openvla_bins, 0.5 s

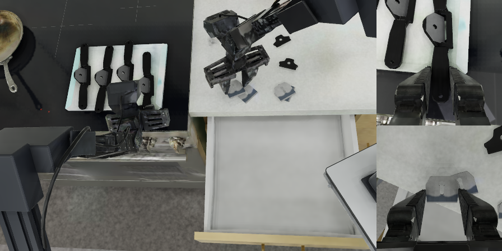R 117 -97 890, 5 35 94, 92 -37 9, 44. L -110 -48 930, 8 -43 90, 99 -10 -13, 24. Camera 850, -16 -35 -92

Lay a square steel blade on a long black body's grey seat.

89 118 125 137 81 79 158 128 128 128 128 128 128 48
